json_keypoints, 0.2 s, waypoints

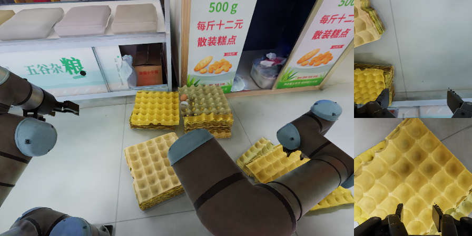R 258 -598 227, 3 -19 -98, 38 91 -16, 48. L 379 360 428, 47 -1 -88, 0 100 -1, 87. Camera -110 -49 920, 67 -3 -74, -5 -100 0
{"right": {"points": [254.9, -575.4, 344.7, 245.3, -628.6, 232.3, 271.0, -566.6, 221.3]}, "left": {"points": [322.6, 361.5, 534.1, 379.0, 413.8, 427.5, 379.0, 306.6, 428.8]}}

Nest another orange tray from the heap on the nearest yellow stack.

{"right": {"points": [255.9, -580.6, 304.3, 246.2, -633.6, 191.8, 271.9, -571.5, 180.9]}}
